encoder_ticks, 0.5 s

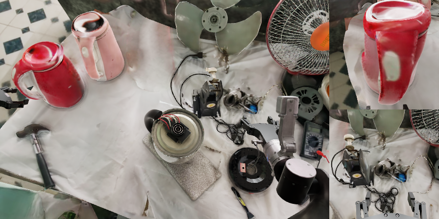R joints -7 18 -1 -125 26 61 -8, 463 -225 211, 80 13 -59, 15 -99 -2, 71. L joints -20 63 14 -39 -26 4 -65, 442 593 124, 61 -36 -71, -51 -86 1, 65. Camera 129 1 901, 42 8 -91, 18 -98 0
1966,2250,2041,627,2339,2742,1963,71,1820,2760,2211,1606,1755,2088,1305,65

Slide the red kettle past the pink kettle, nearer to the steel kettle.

1966,2250,2041,627,2339,2742,1963,71,1791,2738,2224,1603,1773,2109,1323,66
